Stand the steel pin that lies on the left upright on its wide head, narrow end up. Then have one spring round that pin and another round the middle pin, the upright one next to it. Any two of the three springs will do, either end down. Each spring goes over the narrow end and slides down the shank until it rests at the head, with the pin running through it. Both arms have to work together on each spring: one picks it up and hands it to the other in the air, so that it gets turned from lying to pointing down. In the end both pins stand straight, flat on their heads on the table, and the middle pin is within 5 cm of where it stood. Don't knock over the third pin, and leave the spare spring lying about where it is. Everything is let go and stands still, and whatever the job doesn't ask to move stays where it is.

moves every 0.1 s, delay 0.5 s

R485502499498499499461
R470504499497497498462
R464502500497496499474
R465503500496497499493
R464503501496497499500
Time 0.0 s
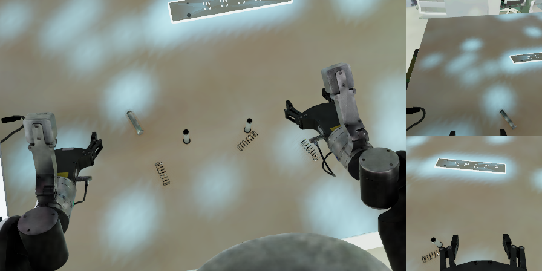C571 R546735352475558577595498532070e592726235 L435732330498558582600499503069e426722205

R464502501497496499500e500498525
R467504501497495497500
R467505500496495497500
R468505501496496497500
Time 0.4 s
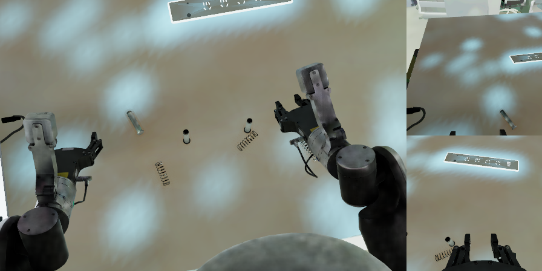C571 R534738350474564573593497536033e587727240 L435732330498558582600499503069e426722205

R468506502496496497500
R465507501495495498500
R467506501496495498500
R468506501496495497500
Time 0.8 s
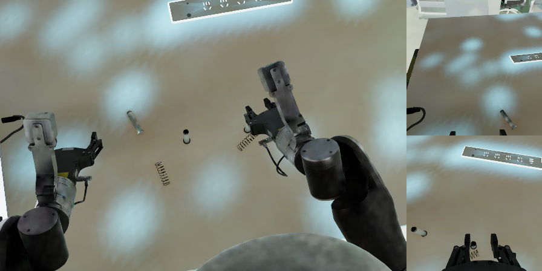C571 R519740349471569567591498542033e584727250 L435732330498558582600499503069e426722205

R466508499495495497500e485491527
R467507501496496497500
R467507502496496498500
R465509499495495498500e482490522
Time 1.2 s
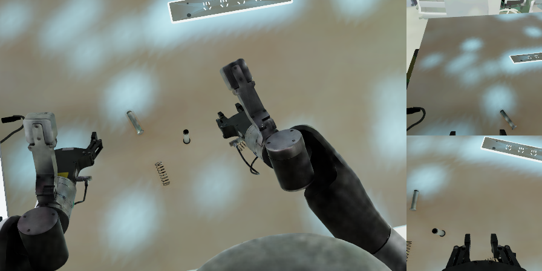C571 R506744348470574560588498547033e580724261 L435732330498558582600499503069e426722205

R468509500496496498500e485488523
R469509502497497498500
R468511501497497498500
R469510500497497499500e485486519
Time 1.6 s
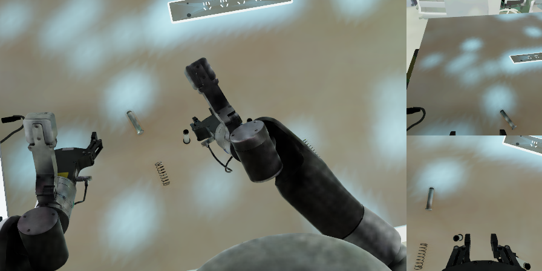C571 R492748347469580552585498553033e573721269 L435732330498558582600499503069e426722205

R481505500e496486518
R488503503500498498500
R488506502
R485505500499499499500
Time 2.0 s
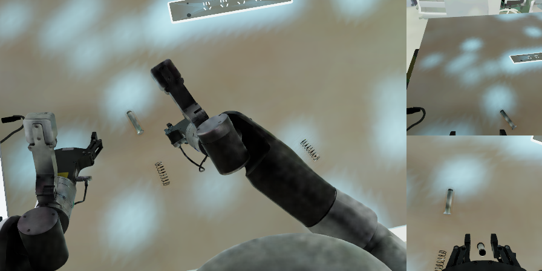C571 R479753346469584545582499557033e566717276 L435732330498558582600499503069e426722205

R487504500498499499500e497486516
R490503501e501483518
R497501507
R495502502500499499500
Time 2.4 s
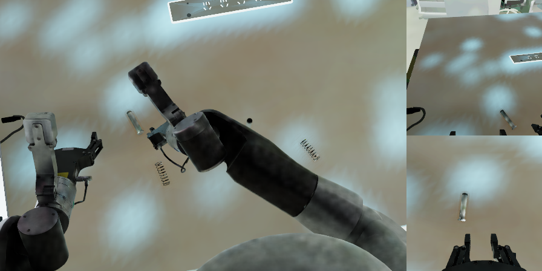C571 R472756345469585543580499560033e561713282 L435732330498558582600499503069e426722205

R493502500e499489511
R493502501e500486513
R497501504500499499500
R499501502
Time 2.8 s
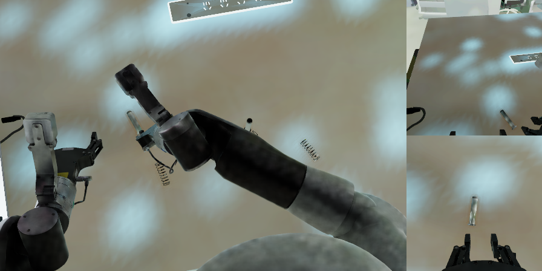C571 R467757345469586541580500560033e559709286 L435732330498558582600499503069e426722205

hold
hold
hold
R498502502
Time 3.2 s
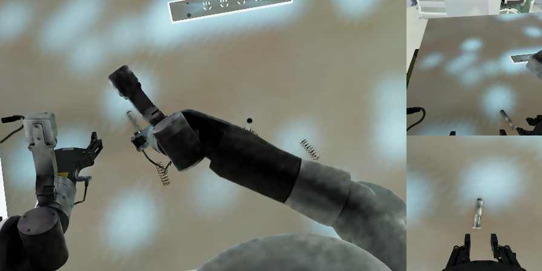C571 R464759345469586539579500561033e559706289 L435732330498558582600499503069e426722205

R497504503
R497503504
R497503504e498490508
R496504505e498488509
R500502508
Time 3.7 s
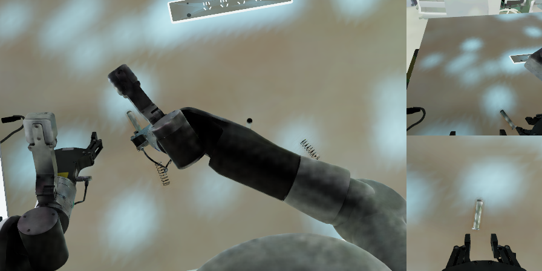C571 R464759345469587539579501562033e558705290 L435732330498558582600499503069e426722205

R499503506
R496504504501501500500
R497504504
R496504503e496492505
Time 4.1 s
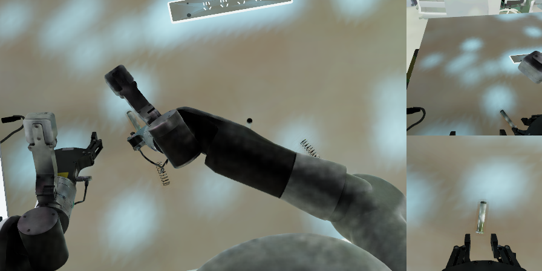C571 R462761346469587539579501562033e557703291 L435732330498558582600499503069e426722205

R497504505e496490506
R498502506
R497503505
R496504504
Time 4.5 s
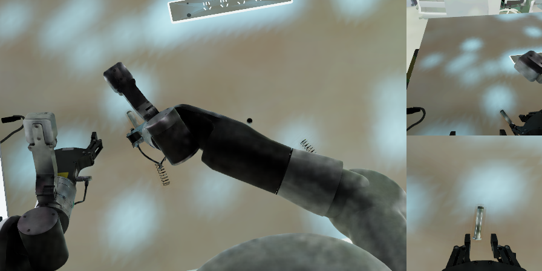C571 R461762348469586540579500561033e555701292 L435732330498558582600499503069e426722205

R497503504
R498504503
R499506502
R499506501
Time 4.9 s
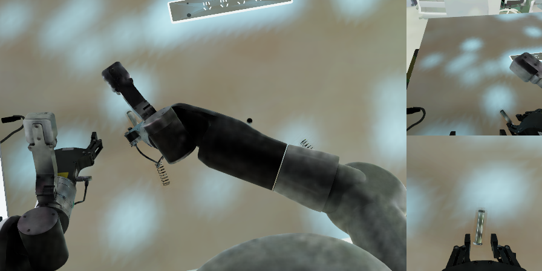C571 R460764349469587540579500561033e554699293 L435732330498558582600499503069e426722205

R500505501
R500505500
R500506500e499496502
R500506499e499496502
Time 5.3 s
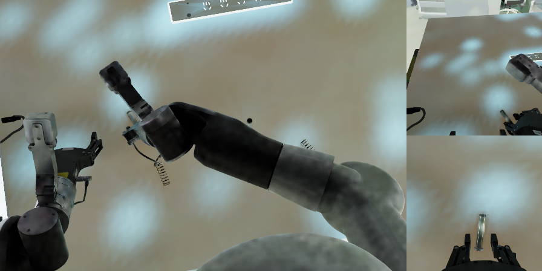C571 R459766350469586540579500561033e552698293 L435732330498558582600499503069e426722205

R501503502
R501505501
R502507500
R500500500
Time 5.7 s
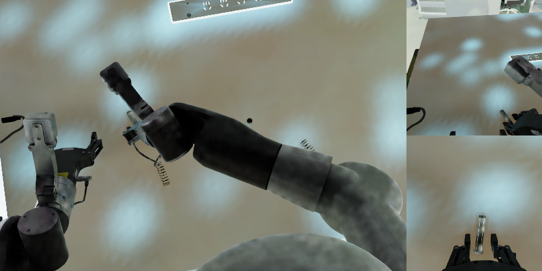C571 R459769350469587539579501561033e551698293 L435732330498558582600499503069e426722205

R500500500500500500500
hold
hold
hold
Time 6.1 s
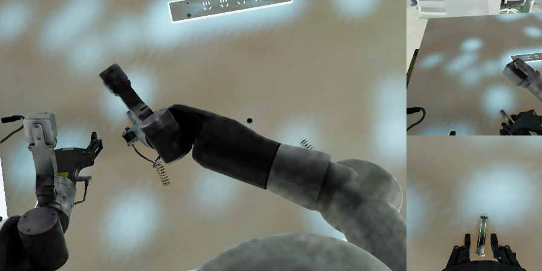C571 R458769351468586540579500561033e551697294 L435732330498558582600499503069e426722205

hold
R501500498
R502500497
R502500498500500500475
R501500499500500500475 Le495498500
R500500500500500500485 Le495498500
hold
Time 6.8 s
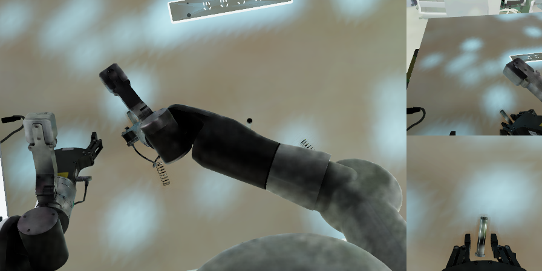C571 R458769351468586540579500561033e551697294 L435732330498558582600499503069e426722205

hold
hold
R501485498501499502490 L507499500497507498462
R502470497502498503490 L514498499493515497462
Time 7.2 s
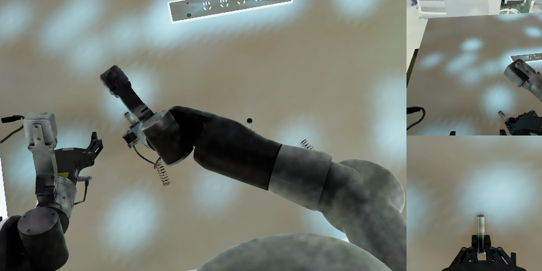C571 R459769350468586541579500562012e552698294 L435732330498558581600499503069e425722205

R502478499501498502490 L504497500496509499474
R504485496504494506490 L504496501496509499492e468480510
R507485490507490510490 L513498499493515497500e458471516
R513488487508489511490 L508496501493516499500
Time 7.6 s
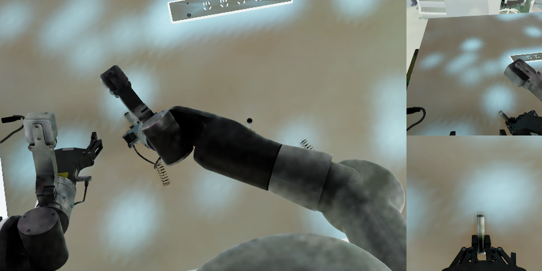C571 R459767350467585541578500562012e554698294 L437732330503560580600496498058e423720206

R512490486507489511490 L511497500493517498500
R513491485507489511490 L512497500493517498500e465461523
R513490486508490511490 L511497500492516498500e468458525
R513491486507490511490 L508497500492516498500
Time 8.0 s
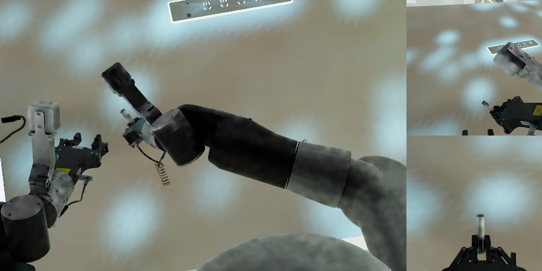C571 R459758347456579542572504569011e564698295 L442731330521565573597491480032e411713211

R512491485507489511490 L510496501493517497500
R513491486507489511490 L510496502493516498500
R512491485507489511490 L511495502493516498500
R513491486507490510490 L512495502493516497500e498473533
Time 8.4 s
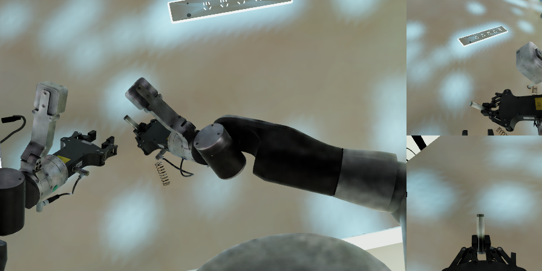C571 R463752342435564541559507581011e582697293 L449731329542571556588481457032e398700220

R512491485507489511490 L513495502493517497500e502474534
R511492487507490510490 L511496502494515498500
R510495491505493508490 L511496503495512498500
R508496493504494506490 L509497502496510498500
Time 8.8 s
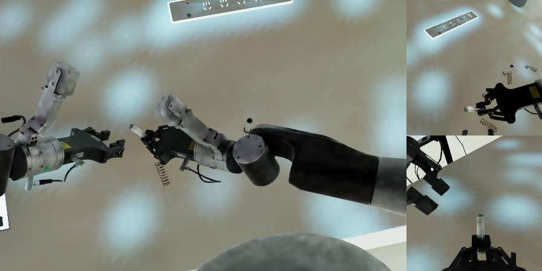C571 R467747336418547534542508590011e595696290 L455730328558574534573471438032e393688232

R505499496502497503490 L504498502498505499500
R504499497502498503490 L503499502498504499500e502486511
R503496495503496504490 L504499500498506499500e503484513
R505498496503496503490 L504499501498506500500
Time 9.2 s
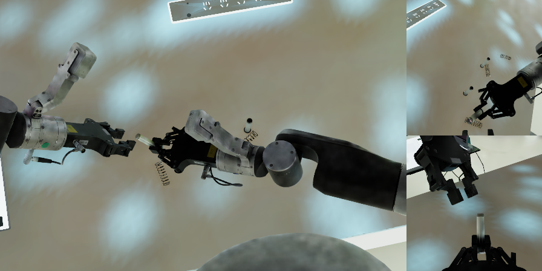C571 R471742330408530525527505596011e601695287 L461728328568573512556460427032e394681244

R505498497502497504490 L505499501498505499500
R504498496502497504490e502505495 L505499500497505498500
R504498496502497503490 L504499500498505499500e506486513
R502498499 L502500501e503488508
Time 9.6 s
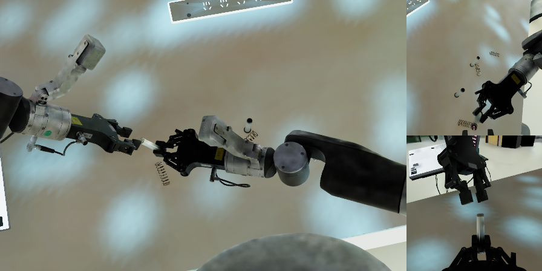C571 R473741328405523520522502598011e603695285 L463728328570571504548457424032e396677250

L498500502
hold
hold
hold
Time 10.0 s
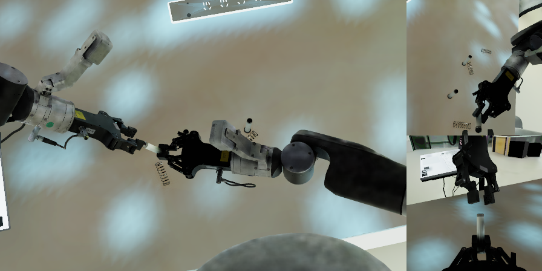C571 R474739326403517516516500599011e604696284 L466727327572569495540452422032e398674255

L503504497
L506508492
L509510491
L509511495
L510511496e502498503
L511511496e502497503
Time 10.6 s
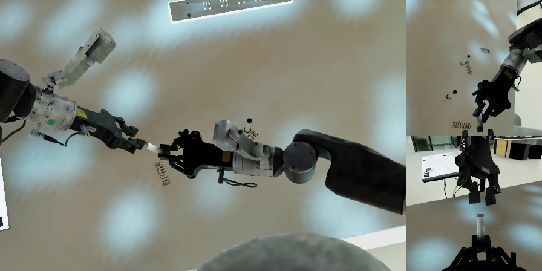C571 R474739326403517516516500599011e604696284 L466728328571570495541454421032e399672256

L505506498500501501476
L503501499499500500476
L501499500500500499485
hold
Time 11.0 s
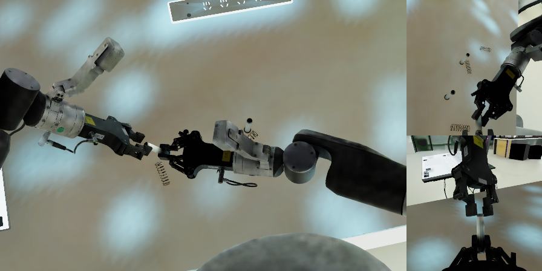C571 R474739326403517516516500599011e604696284 L470732326572570495541453422032e399673255

hold
hold
R500501499500500500520
R500501499500500500520
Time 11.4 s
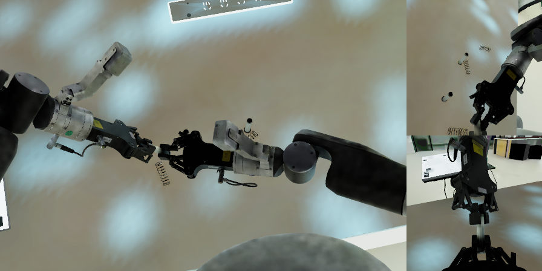C571 R474739326403517516516500599011e604696284 L471734325571570495541453422012e399673256

R500501500500500500516
hold
hold
hold
hold
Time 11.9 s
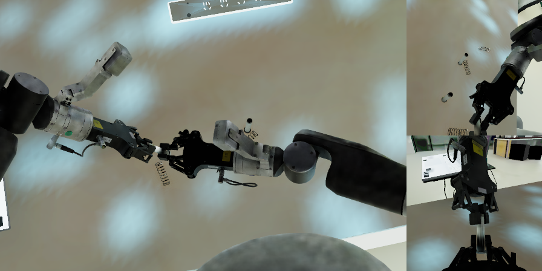C571 R474739326403517516516500599027e604696284 L471734325571570495540453422012e399673256

R515498497
R530495494500500499500
R525497496
R525501499497504496500 L498505502501500506490
R531504498494507492500 L495509505502500512490
R530504499495506492500 L498506505502501511504
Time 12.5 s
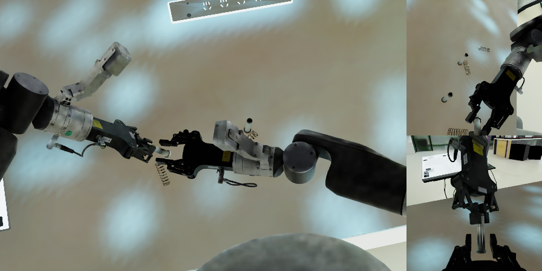C571 R476739326403517516516500599030e606695283 L471734325571570495540453422012e399673256

R529504499495506492500 L498506506503501511500e504487509
R533506501493509490500 L495510507503500514490e505486510
R525503502495507492500 L497506504502501511490
R524503501495506492500 L498506505503501511504
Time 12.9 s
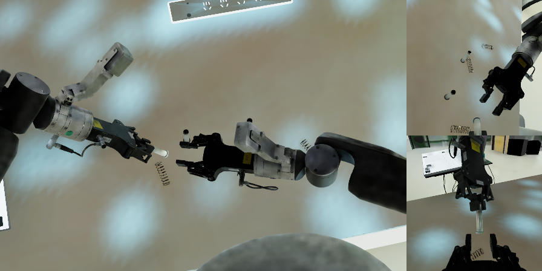C571 R488740325405525520522503598030e614690279 L469736326565576496545457422011e399672257

R531505501493508490500e514487485 L495509507503500514500
R525503502496507492500e511491487 L498506504502501510490
R524505500495507492500 L498506505503501510490
R531507499493508490500 L494509507503501514504
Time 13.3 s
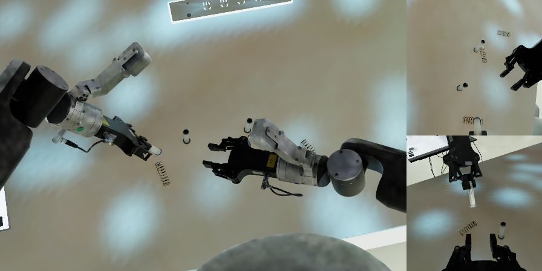C571 R500743325412538527532507595030e622683274 L468739328553585498550466420011e401668260

R524503502496506493500 L498506504502501510500e509489511
R524503502495506492500 L498506506503501511490e510488511
R531505500493509489500 L493508508504501515490
R524501502496507492500 L498506505502501511504
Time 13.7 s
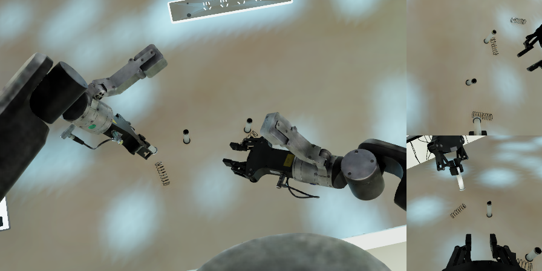C571 R511746326421553532543510590030e627679269 L465743331537593501556478420011e404666264

R523502501496506493500 L498511504502501509500
R530506502494508490500 L495517506503500511490
R524503502495506492500 L498515502501500508490e511497508
R523502502495506492500 L500515500500501503504e508496506
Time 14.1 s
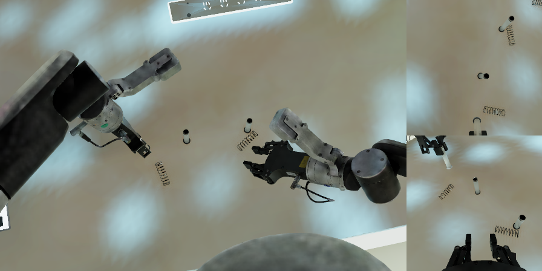C571 R523749326434566535555511583030e630675266 L463746333520598503558491419011e408664268

R531505501494508490500 L497515503
R523502502496506493500 L498512501500500501490
R522502502496506493500 L500506499
R524504502495507491500 L500502500501500500504
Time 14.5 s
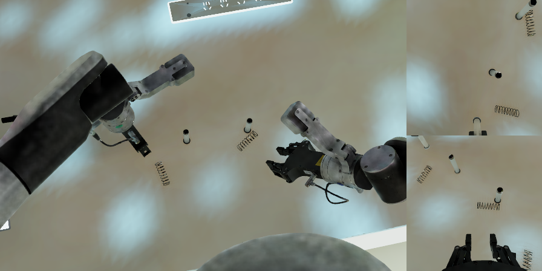C571 R533752326446576535563510577030e632671264 L463752334509600504559498419011e412665271

R524503503495507492500 Le502489503
R512500503498503496500 L500500500500500500490e504485504
R510500503499503497500 L497497503
R512501501498504496500 L499499502501501501504
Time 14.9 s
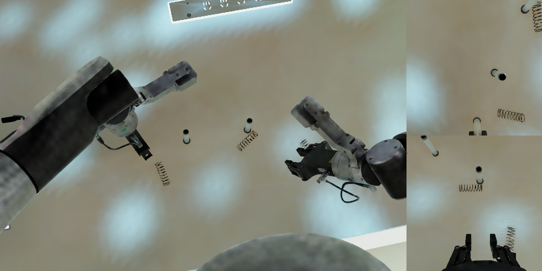C571 R544755326460585533572507569030e632670263 L462755334508600505559500419011e414664272

R512501502498503496500
R509500502498502497500 L499500500500500501490e504487504
R508500502498502497500 L499499501e505485504
R507500502499502498500 L497498503501500501504
